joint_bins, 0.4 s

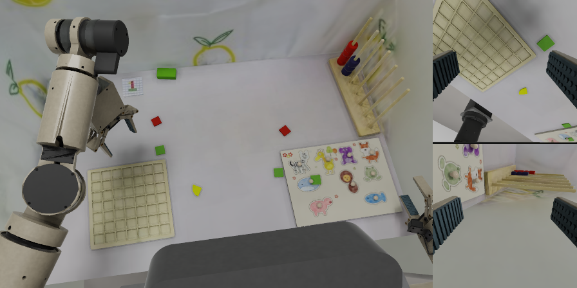R joints 58 -43 44 118 -97 -62 -153, 224 -450 129, 94 0 -35, 35 3 94, 76. L joints -19 118 19 15 -116 112 -63, 419 227 147, -29 -5 -96, 71 -69 -17, 76. Camera 133 30 904, 32 -4 -95, -13 -99 0

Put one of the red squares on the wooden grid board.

128 128 128 128 128 128 128 255 146 121 92 88 166 113 205 255
